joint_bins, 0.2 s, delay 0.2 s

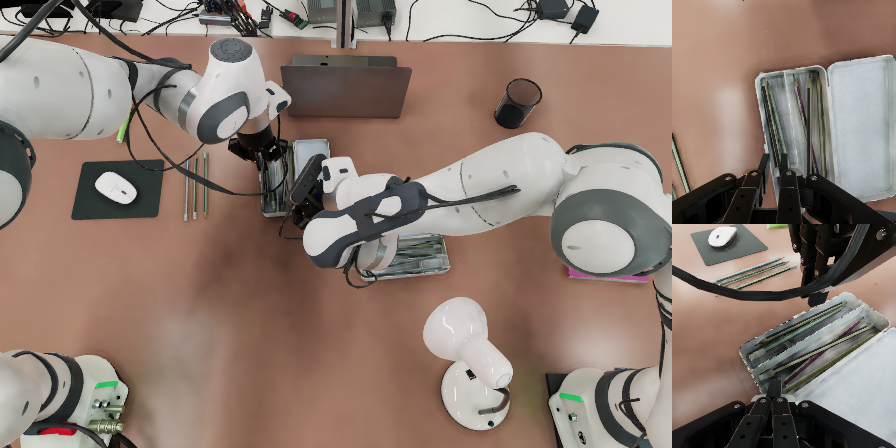R joints 34 53 31 -104 39 199 -62, 422 115 36, 30 61 -74, 91 -42 1, 1. L joints -24 28 -9 -113 5 139 -36, 510 192 75, -3 -2 -100, -2 -100 2, 14. Camera -23 14 965, 39 0 -92, 3 -100 1

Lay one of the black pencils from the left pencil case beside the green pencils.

128 128 128 128 128 128 128 1 130 128 126 128 129 128 127 42
